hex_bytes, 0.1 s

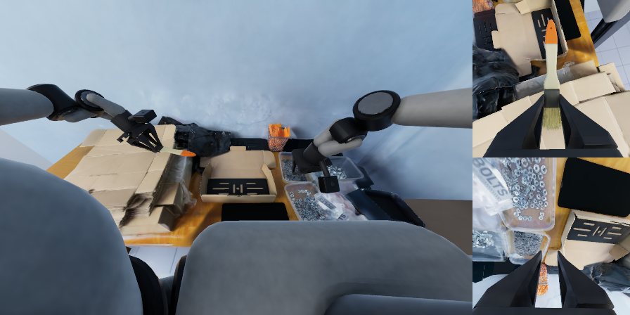R 215 368 288, -11 98 16, -98 -8 -18, 26. L -283 310 352, 53 84 -13, -23 0 -97, 25. Base. Camera 514, 0 72 70, 100 0 0

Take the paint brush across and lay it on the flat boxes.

8377768E781581F89BC526F7882757898802709FFF800800800
